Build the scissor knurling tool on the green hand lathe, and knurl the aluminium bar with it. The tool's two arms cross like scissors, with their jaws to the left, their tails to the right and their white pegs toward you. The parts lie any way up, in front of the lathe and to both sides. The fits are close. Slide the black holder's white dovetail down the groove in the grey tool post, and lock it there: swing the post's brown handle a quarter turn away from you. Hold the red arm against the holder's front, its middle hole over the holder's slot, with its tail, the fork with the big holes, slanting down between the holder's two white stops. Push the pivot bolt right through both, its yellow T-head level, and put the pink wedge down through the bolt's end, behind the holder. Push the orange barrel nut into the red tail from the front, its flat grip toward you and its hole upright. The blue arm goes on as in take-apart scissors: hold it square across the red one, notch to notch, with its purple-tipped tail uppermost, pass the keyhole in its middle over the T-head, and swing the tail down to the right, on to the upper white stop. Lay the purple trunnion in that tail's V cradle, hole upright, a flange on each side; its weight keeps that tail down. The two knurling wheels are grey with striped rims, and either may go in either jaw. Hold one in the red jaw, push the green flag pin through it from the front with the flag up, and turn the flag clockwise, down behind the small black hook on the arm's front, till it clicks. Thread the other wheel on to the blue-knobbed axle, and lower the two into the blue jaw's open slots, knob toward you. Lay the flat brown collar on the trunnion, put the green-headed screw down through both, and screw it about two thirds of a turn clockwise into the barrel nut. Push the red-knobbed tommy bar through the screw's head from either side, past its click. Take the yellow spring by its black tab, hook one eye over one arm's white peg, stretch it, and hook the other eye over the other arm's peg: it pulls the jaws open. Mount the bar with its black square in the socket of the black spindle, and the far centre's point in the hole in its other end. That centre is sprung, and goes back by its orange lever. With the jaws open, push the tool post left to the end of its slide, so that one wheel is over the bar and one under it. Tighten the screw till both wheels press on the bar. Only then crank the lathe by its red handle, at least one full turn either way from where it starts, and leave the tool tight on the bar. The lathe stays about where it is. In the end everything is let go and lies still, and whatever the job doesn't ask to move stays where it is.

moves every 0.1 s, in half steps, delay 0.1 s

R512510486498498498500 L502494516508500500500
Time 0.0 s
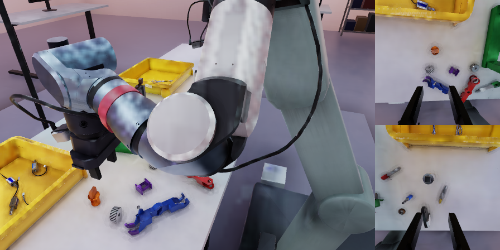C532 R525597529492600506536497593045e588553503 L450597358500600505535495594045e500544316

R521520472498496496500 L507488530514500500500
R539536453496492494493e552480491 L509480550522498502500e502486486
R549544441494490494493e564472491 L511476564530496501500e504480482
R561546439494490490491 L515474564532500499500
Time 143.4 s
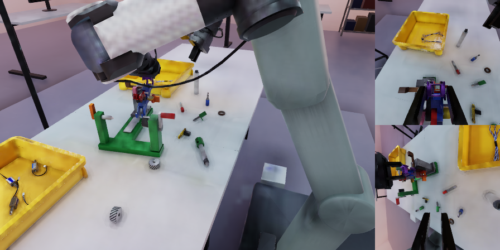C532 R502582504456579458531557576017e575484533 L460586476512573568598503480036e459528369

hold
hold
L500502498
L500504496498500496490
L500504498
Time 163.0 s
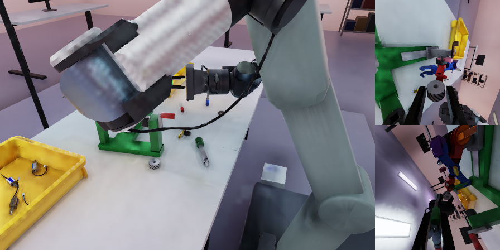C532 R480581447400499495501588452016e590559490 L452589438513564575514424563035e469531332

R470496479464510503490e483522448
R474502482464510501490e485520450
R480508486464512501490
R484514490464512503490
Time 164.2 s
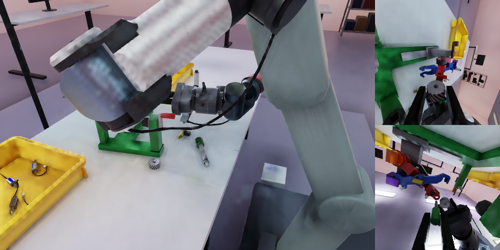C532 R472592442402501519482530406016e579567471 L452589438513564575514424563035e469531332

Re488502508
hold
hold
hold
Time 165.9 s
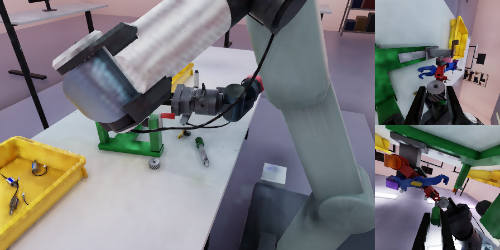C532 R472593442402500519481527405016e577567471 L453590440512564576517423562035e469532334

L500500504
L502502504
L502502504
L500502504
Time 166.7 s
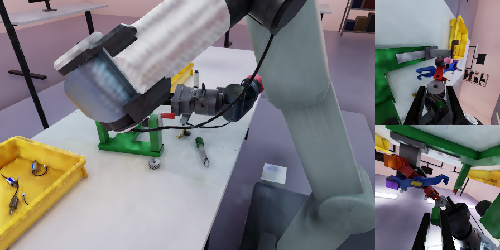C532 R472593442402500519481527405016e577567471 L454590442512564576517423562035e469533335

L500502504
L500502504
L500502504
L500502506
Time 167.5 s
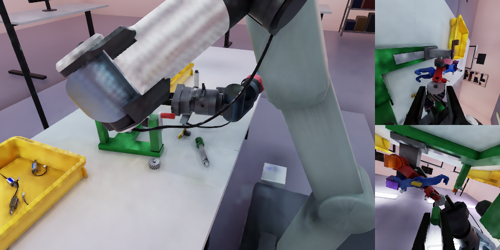C532 R472593442402500519481527405016e577567471 L454591443512564576517423562035e468534336

L500502504
L500502504
L500502504
L502502504
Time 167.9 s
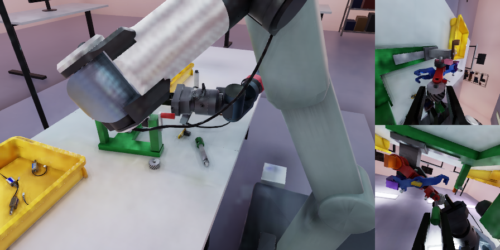C532 R472593442402500519481527405016e577567471 L454592444512564576517423562035e468534337

hold
L500500504
L500502504
L500502504
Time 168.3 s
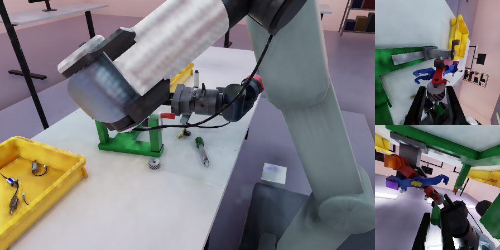C532 R472593442402500519481527405016e577567471 L454592444512564576516423562035e468535337

L500502504
L500502506
L500502504
L500502502
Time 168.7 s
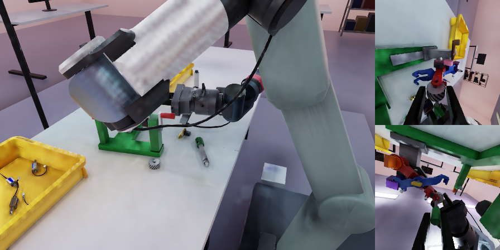C532 R472593442402500519481527405016e577567471 L454593445512564576517423562035e468535338

L500502502
L500502504
L500502506
L502502506
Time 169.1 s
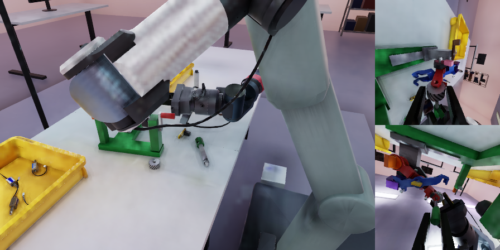C532 R472593442402500519481527405016e577567471 L454593446512564576517423562035e468536339

L500502504
L500502504
hold
hold
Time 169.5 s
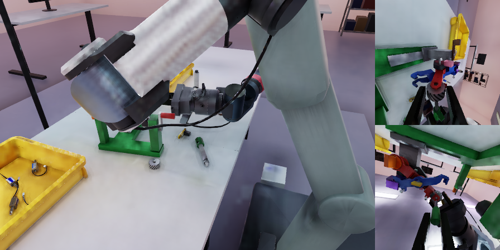C532 R472593442402500519481527405016e577567471 L455593447512564576517423562035e468536339

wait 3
R492500500500502500490 L500500500500498502490
R482500502500502502490 L500500500500494502490
R486498502
R496498502
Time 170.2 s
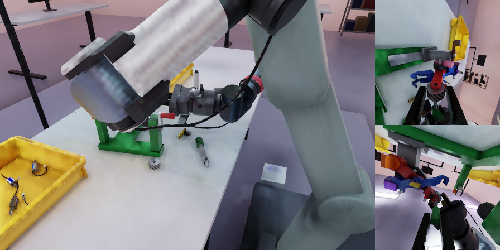C532 R470593442402500520481527406016e576568470 L455594447510564576516424563035e468536339

hold
hold
R498498500502500502490
hold
R496498500
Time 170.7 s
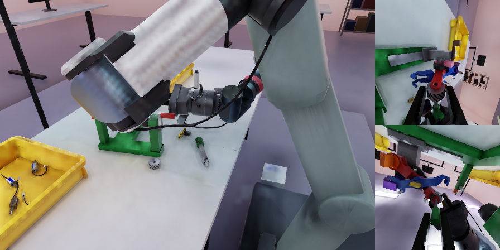C532 R469593443402499520480527406016e575568471 L455593447510564576516424563035e468536339

R494500500
R494500502e482502512
R494500502e482502516
R494498500
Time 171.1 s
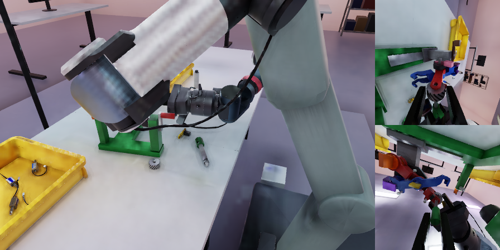C532 R469593443402499521480527406016e573568471 L455593447510564576516424563035e468536339

R496500500
R496500502
R494500502
R494500502
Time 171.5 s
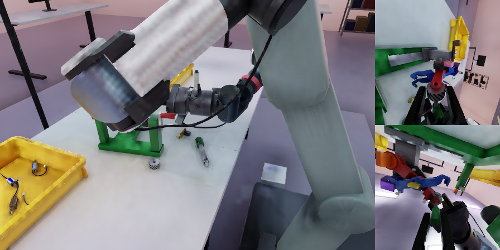C532 R468593443402499520480527406016e572568472 L455593447510564576516424563035e468536339

R494500502e482500512
R492500502e480500514
R494498502
R496500502
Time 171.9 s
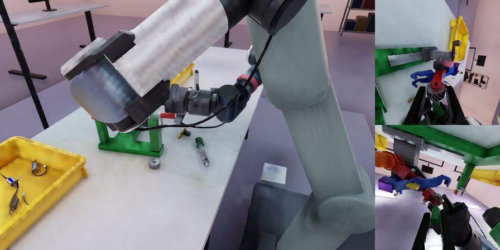C532 R467593443402499520480527406016e570568474 L455593447510564576516424563035e468536339

R494500502
R494500502
R494498502
R492498502e482500510
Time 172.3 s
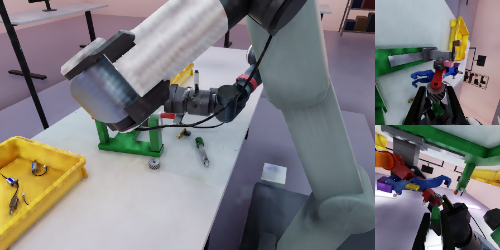C532 R466593443402499520480527406016e569568474 L455593447510564576516424563035e468536339

R492498502e480500510
R492498502 L504500500500502500514
R494500502 L502500500500502500508
R494500502 L502500500500500498506
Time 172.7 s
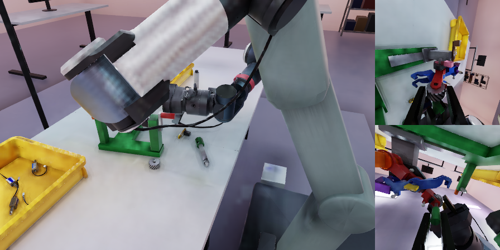C532 R465593443402499520480527406016e567568475 L455593447510564576516424563039e468536339

R494498502
R494498502
R494498502
R494498502e482498508
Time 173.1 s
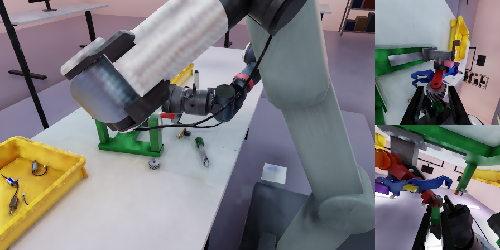C532 R464593444402499520480527406016e566568475 L455593447510564576516424563042e468536339

R494500502e480498510
R492498502 L500500500500500502500
R494500500
R494500502
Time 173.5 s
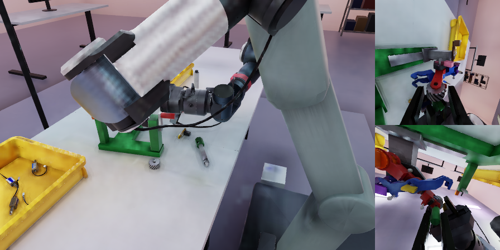C532 R463593444402499520480527406016e563568477 L455593447510564576516424563042e468536339

R494498502
R494498502
R494498502 L500500500500498502500
R494500502
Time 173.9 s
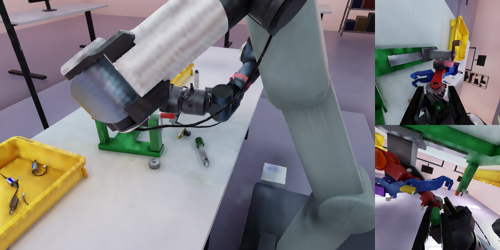C532 R462593444402499520480527406016e563568477 L455593447509564576516424563042e468536339

R492500502e482498508
R492498502e482498508
R494498502
R496500502
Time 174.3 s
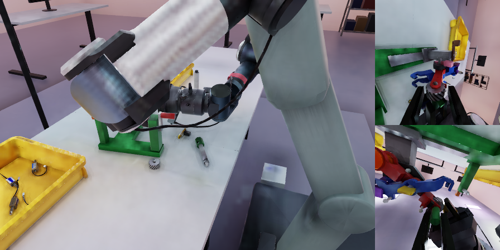C532 R461593444402499520480527406016e561567477 L455593447509564576516424563042e468536339

R494500502
R494500502
R494498502
R496498502
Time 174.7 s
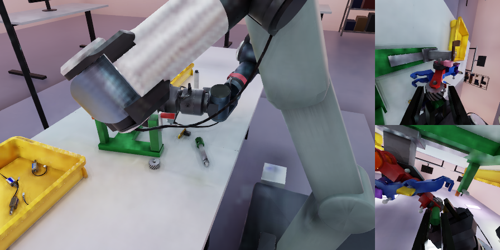C532 R460593444402499520480527406016e560567477 L455593447509564576516424563042e469535338

R496498502
R496498502
R496498502
R496498504
R496498504
R496498502
R496498502502500500514 L498486482
R496498504502500500508 L495472464
R502500504500502500509 L495472440498500504500
R510506502 L501478424494500506500
R514506500514502496500 L504484404488500510500
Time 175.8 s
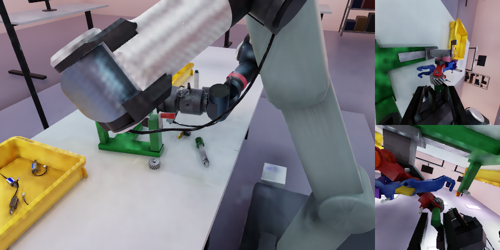C532 R460593444402499520480527406025e560567477 L455589438508565575518425563042e470529330

R514506500530502491500 L504484392486502512500
R510504500562502487500 L504484386486502512500
R506502500590500480500 L504484386486502512500
R504502500598500478500 L506486390486502512500e539410445
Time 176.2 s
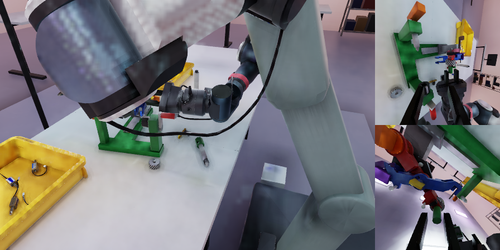C532 R462593444402499521482561423027e561568477 L456585416503572569525432569042e475514316

R502504500598500478500 L506486394486500510500e537404459
R502504498600502478500 L506490416488500506500
R502502498600502478500e514502488 L503494436490500504500
R502500498600500478500e518502488 L501496468
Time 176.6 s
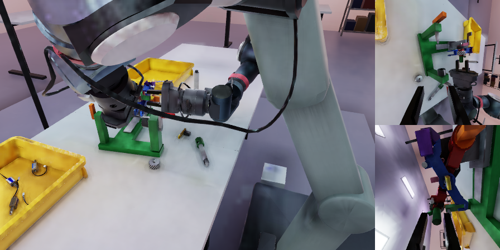C532 R462593445402499521496599489027e561568477 L457582397498577563530440574042e481497308

R504504502598502476500 L500500490
R502504500594502478500
R502502498592500480500
R500502500580500483500
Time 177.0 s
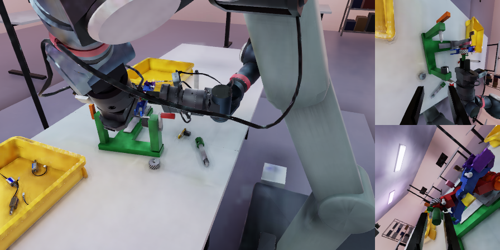C532 R462593445402499521512579560027e563568475 L457582394498578562530441575042e481493308

R498504502568502485500
R492502502536500491500
R488500502506500498500
R490500502500500500496
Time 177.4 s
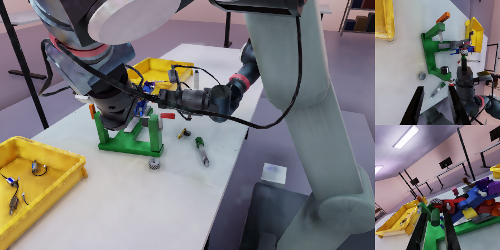C532 R461593445402499521518549585027e563568475 L457582394498578562530441575042e481493308

R496500500
hold
hold
hold
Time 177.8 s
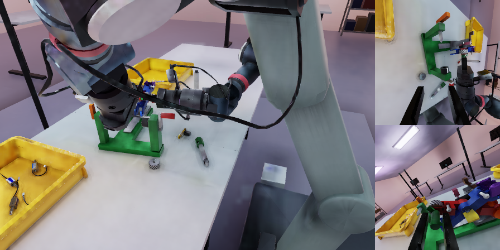C532 R460593445402499521518550585023e562568475 L457582394498578562530441575042e481493308

hold
R502502498
R504502496498502504500
R504502496
R502500496
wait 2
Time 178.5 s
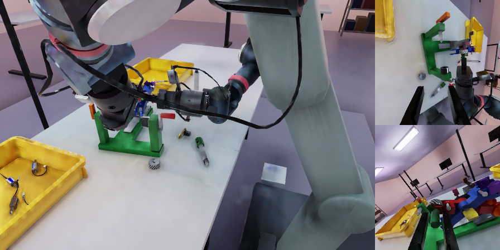C532 R460593445402498522518550584023e562568474 L457582394498578562530441575042e481493308

R502500498500500500476
R502500498500500500476
R500500500500500500485
R500500500500500500485
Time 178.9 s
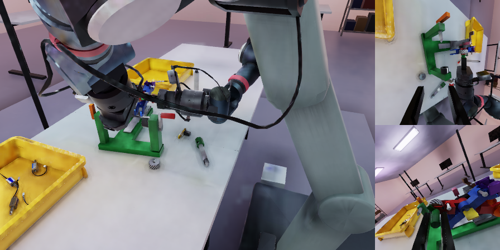C532 R460593445402498522518550584016e562568474 L457582394498578562530441575042e481493308

R500500500500500498485
hold
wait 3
R500502500462498509490
R498502500422498517490
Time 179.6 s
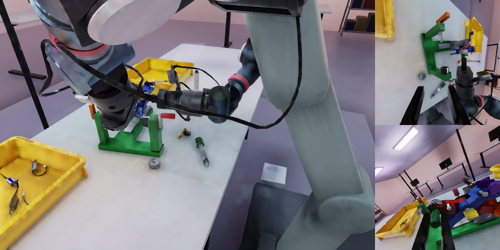C532 R460593445402498522517556581016e562568474 L457582394498578562530441575042e481493308

R496500500414498520490
R494498500414498520490
R494498500414498520490
R494498500414498520490
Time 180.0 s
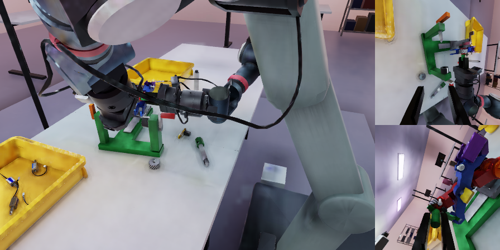C532 R460594445402498521504596528016e561568475 L457582394498578562530441575042e481493308

R496498500416498518490
R496498500416498518490
R498498500414500520490
R498498500414500520490e506502492
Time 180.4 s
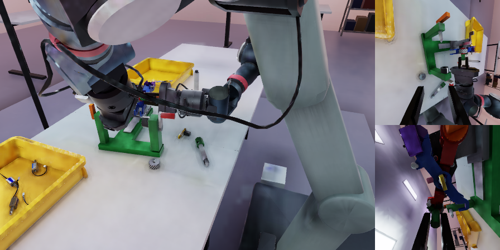C532 R460594445402499521490592462016e561568475 L457582394498578562530441575042e481493308

R496498500414498520490
R498498502414500518490
R498498502414500518490
R498498502412502520490
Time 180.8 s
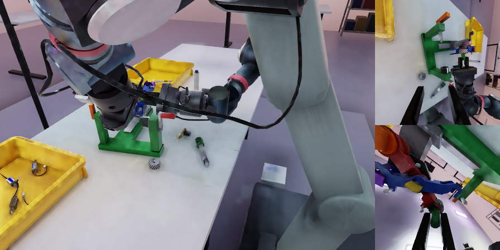C532 R460594444402499522480546413016e562568474 L457582394498578562530441575042e481493308

R498498502454502511490
R498500502492500502490
hold
hold
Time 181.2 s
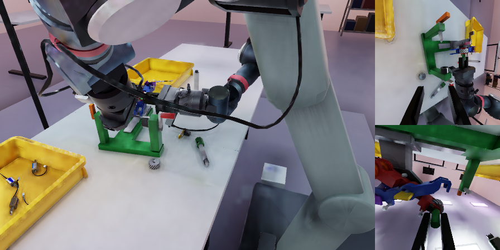C532 R460593444403499522478517404016e562568474 L457582394498578562530441575042e481493308

R500500500
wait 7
R500500500500500500514
R500500500500500500507
hold
hold
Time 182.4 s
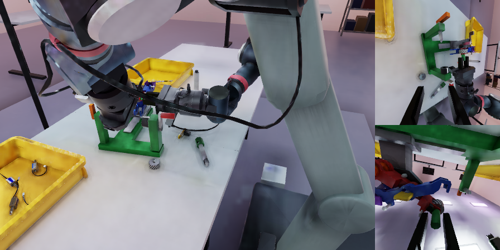C532 R460594445403499522478517404024e562568474 L457582394498578562530441575042e481493308

hold
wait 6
R522500496
R544500491
R546506505486504498500
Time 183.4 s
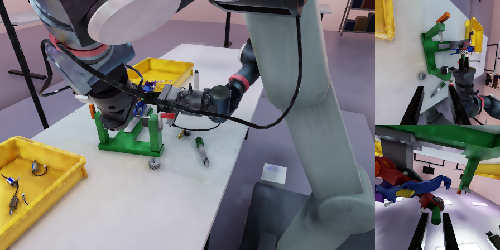C532 R462593444403498522478517404023e563568475 L457582394498578562530441575042e481493308

R536504523474508496500
R527500536468510497500
R523500542466510497500
R521500540464510497500
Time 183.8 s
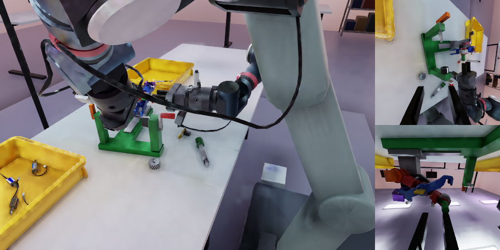C532 R469593449404504527473498404023e570567477 L457582394498578562530441575042e481493308

R523500540464510497500
R523500540464510497500
R523500542464510497500
R521500542466510497500
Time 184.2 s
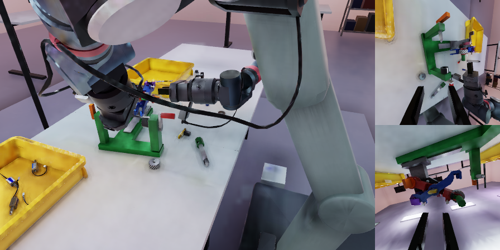C532 R473592457406514532466473410023e576566481 L457582394498578562530441575042e481493308

R521500540466510497500
R523500540464510497500
R523498540464510497500
R521498540464510497500
